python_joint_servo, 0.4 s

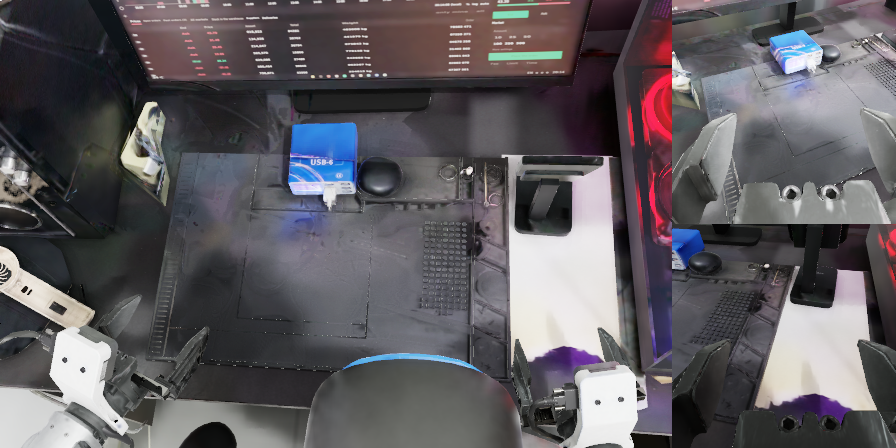R joints 55 -18 15 -45 8 1 1, 174 -138 107, 95 16 -28, 16 -99 -2, 84. L joints 19 24 69 -36 -17 48 -84, 174 274 172, 88 -40 -28, -40 -92 6, 84. Camera 2 8 856, 38 12 -92, 5 -99 -11
right.servo_j([0.959, -0.316, 0.262, -0.792, 0.136, 0.025, 0.020])
right.gripper.move(0.084)
left.servo_j([0.339, 0.411, 1.208, -0.622, -0.298, 0.838, -1.467])
left.gripper.move(0.084)

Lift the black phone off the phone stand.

right.servo_j([0.710, -0.251, 0.256, -0.917, 0.164, 0.433, -0.092])
